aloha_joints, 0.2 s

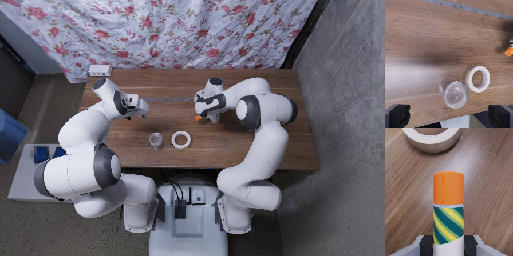R joints -22 31 35 -129 -12 149 -61, 502 -93 71, -11 16 -98, 80 60 1, 26. L joints -5 -20 15 -153 -17 129 66, 381 268 250, -1 -32 -95, -1 -95 32, 78. Camera -198 -36 1257, 46 1 -89, 1 -100 -1
[-0.090, -0.353, 0.257, -2.676, -0.302, 2.246, 1.147, 1.00, -0.377, 0.533, 0.608, -2.244, -0.218, 2.597, -1.065, 0.33]

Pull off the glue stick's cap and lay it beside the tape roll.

[-0.185, -0.291, 0.250, -2.671, -0.482, 2.296, 1.193, 1.00, -0.495, 0.526, 0.718, -2.289, -0.048, 2.595, -1.089, 0.27]
